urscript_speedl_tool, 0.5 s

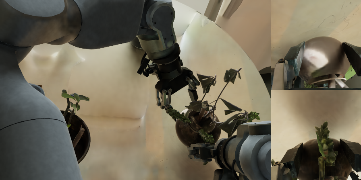R 258 791 384, -9 88 47, -98 0 -18, 62. L 220 786 478, 42 86 -30, 80 -21 56, 62. Camera 845, 10 82 56, 99 -12 0

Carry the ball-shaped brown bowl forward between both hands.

speedl(in_tool([0.024, 0.007, 0.022, 0.01, 0.01, 0.04]), a=5) # right
rq_move(77) # right
speedl(in_tool([0.013, -0.011, 0.026, 0.03, 0.01, 0.04]), a=5) # left
rq_move(81) # left
